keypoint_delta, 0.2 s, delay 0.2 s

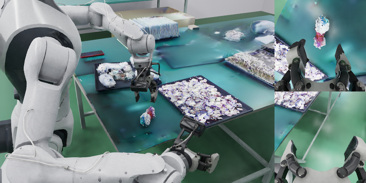R 201 566 562, 62 34 70, 75 0 -66, 121. L 37 584 885, 9 96 -25, -94 17 31, 66. Camera 690, 0 52 85, 100 0 0

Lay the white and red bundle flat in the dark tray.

R500500500 L505554492497503509505502505
